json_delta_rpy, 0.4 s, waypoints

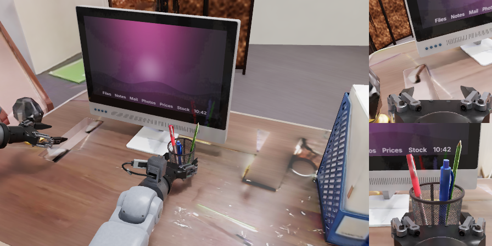R 621 -133 43, 94 24 -24, 25 -97 0, 81. L 431 242 82, 88 3 -48, -3 -99 -12, 89. Camera 53 -554 637, 67 50 -55, 59 -80 0

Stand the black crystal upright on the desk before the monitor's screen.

{"right": {"position": {"x": 0.0, "y": 0.2, "z": 0.0}, "grip": 0.84}, "left": {"position": {"x": -99.7, "y": 121.7, "z": -31.7}, "rotation": {"roll": -6.9, "pitch": -14.3, "yaw": 18.2}, "grip": 1.00}}
